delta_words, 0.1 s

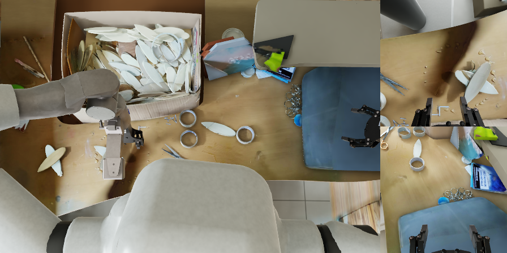R 416 869 227, -61 71 36, 34 -18 92, 69. L -169 945 191, 1 98 -20, -100 0 -1, 45. Camera 1021, 0 97 25, 100 0 0

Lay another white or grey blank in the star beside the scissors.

R right 0 tipaway 0 open 1 L left 12 down 3 near 4 cw 5 open 1
